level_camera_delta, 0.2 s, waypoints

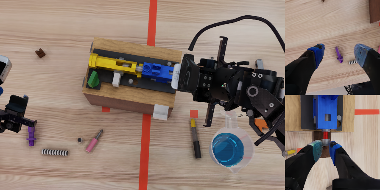R 97 670 204, -44 82 37, 17 -33 93, 11. L -252 639 157, 12 88 47, 95 4 -32, 46. Camera 819, 0 97 24, 100 0 0

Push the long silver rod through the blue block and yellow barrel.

R493499501498499501489 L500500500500500500501
